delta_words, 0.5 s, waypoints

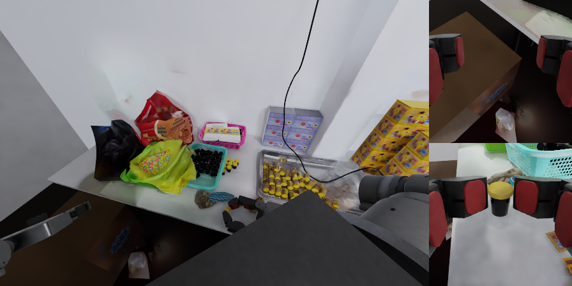R 47 697 350, -83 32 47, 49 0 87, 6. L -667 652 316, -35 68 64, 88 1 47, 106. Base. Head -27 38. Camera 756, -1 63 78, 100 2 0

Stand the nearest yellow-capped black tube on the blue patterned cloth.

R right 1 down 24 close 3 B500500500 E500499
